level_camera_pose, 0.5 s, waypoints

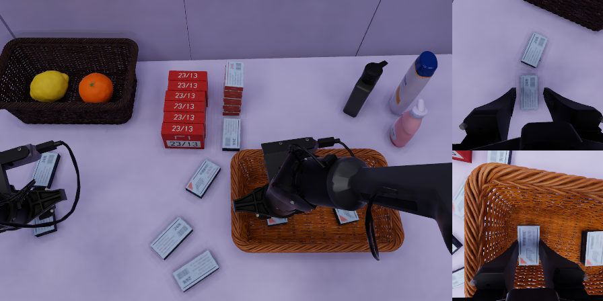R 89 645 231, -5 98 20, 99 2 17, 35. L -356 640 221, -7 93 35, 95 -4 32, 54. Camera 685, 0 88 47, 100 0 0
R522661308495598520599502517035 L411660305493593535595496532054

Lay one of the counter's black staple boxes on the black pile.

R522660308493597522599503517033
